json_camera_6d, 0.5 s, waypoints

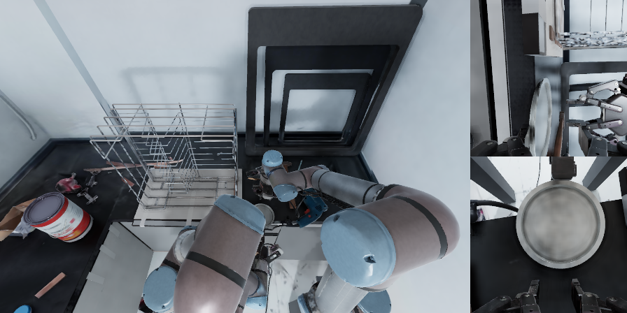R 153 206 998, 3 65 76, -98 -12 13, 40. L 125 321 926, 17 -63 76, 1 -77 -64, 58. Camera 945, -2 -65 -76
{"right": {"position": [0.153, 0.206, 0.998], "rotation": [-0.176, 0.753, -0.634, -0.984, -0.118, 0.133], "gripper": 0.040}, "left": {"position": [0.125, 0.321, 0.926], "rotation": [-0.985, -0.117, 0.128, 0.008, -0.769, -0.640], "gripper": 0.058}}

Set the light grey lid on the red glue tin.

{"right": {"position": [0.174, 0.181, 0.975], "rotation": [-0.177, 0.754, -0.632, -0.984, -0.119, 0.133], "gripper": 0.040}, "left": {"position": [0.125, 0.316, 0.930], "rotation": [-0.985, -0.120, 0.125, 0.013, -0.770, -0.638], "gripper": 0.036}}
